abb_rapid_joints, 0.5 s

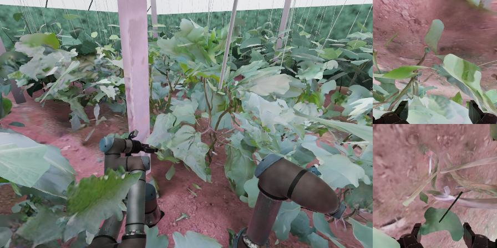R joints 71 -83 123 -149 -52 2, 585 -264 186, 46 49 -74, 9 81 59, 63. L joints 130 -163 137 -111 -133 25, 149 435 420, 86 -17 -48, 13 98 -11, 88. Camera -542 -281 1079, 74 50 -45, 56 -83 0
T_ROB_R: MoveAbsJ [70.6,-82.9,123.0,-149.2,-52.2,1.8], vmax, fine, tool0;
T_ROB_R: g_MoveTo 63.3;
T_ROB_L: MoveAbsJ [130.1,-163.4,136.9,-111.3,-132.7,25.0], vmax, fine, tool0;
T_ROB_L: g_MoveTo 87.6;

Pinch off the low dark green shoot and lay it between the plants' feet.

T_ROB_R: MoveAbsJ [63.2,-94.2,128.2,-144.4,-50.9,-11.6], vmax, fine, tool0;
T_ROB_R: g_MoveTo 62.9;
